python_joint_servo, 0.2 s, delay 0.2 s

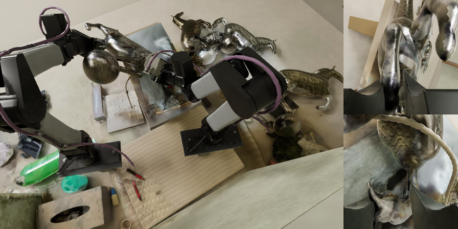R joints 24 81 14 43 -15 -39, 298 -70 290, 69 60 -41, 72 -50 48, 33. L joints -1 91 52 -1 16 -61, 415 145 356, 73 -29 -62, 46 -47 76, 16. Camera -165 -44 946, 37 -6 -93, -16 -99 0
right.servo_j([0.419, 1.422, 0.236, 0.747, -0.268, -0.676])
right.gripper.move(0.033)
left.servo_j([-0.023, 1.591, 0.907, -0.015, 0.283, -1.071])
left.gripper.move(0.016)

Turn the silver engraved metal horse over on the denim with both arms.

right.servo_j([0.336, 1.378, 0.241, 0.760, -0.312, -0.463])
right.gripper.move(0.000)
left.servo_j([-0.167, 1.594, 1.024, 0.010, 0.076, -1.174])
left.gripper.move(0.000)
